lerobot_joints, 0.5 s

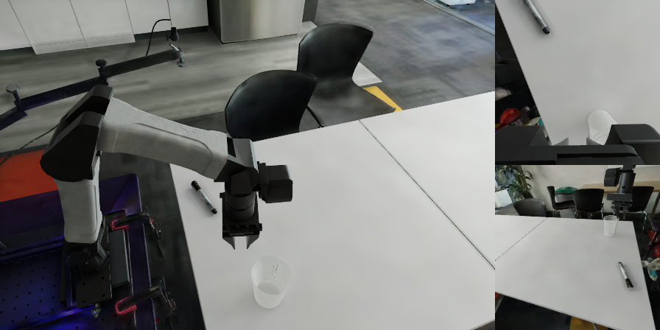R joints -15 106 80 -63 -9 -88, 326 -103 151, 5 15 -99, 96 -29 1, 26. Camera 211 -426 773, 25 64 -73, 94 -34 2
{"j1.pos": -14.7, "j2.pos": 106.2, "j3.pos": 80.2, "j4.pos": -63.4, "j5.pos": -9.0, "j6.pos": -87.6, "grip.pos": 35}

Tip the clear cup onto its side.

{"j1.pos": -17.5, "j2.pos": 106.6, "j3.pos": 85.6, "j4.pos": -64.6, "j5.pos": 3.5, "j6.pos": -82.7, "grip.pos": 35}
